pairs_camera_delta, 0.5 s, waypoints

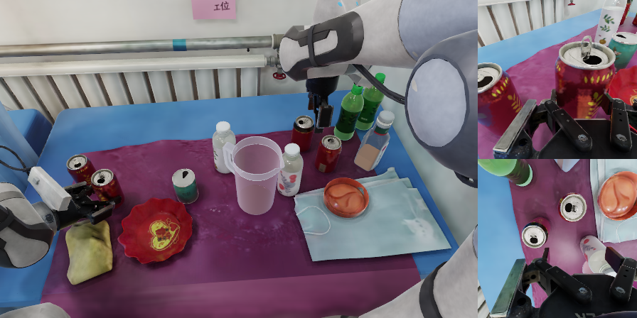R 204 -103 882, 4 64 77, 5 76 -64, 88. L -353 94 907, 58 -27 77, 77 48 -41, 66. Camera 818, -2 -64 -77

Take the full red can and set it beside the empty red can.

R: position x=+62 y=+23 z=+24 rotation rx=+0.4 ry=-1.2 rz=+0.0 grip=+1 | L: position x=-4 y=+17 z=+21 rotation rx=+0.6 ry=+1.8 rz=+1.4 grip=-41
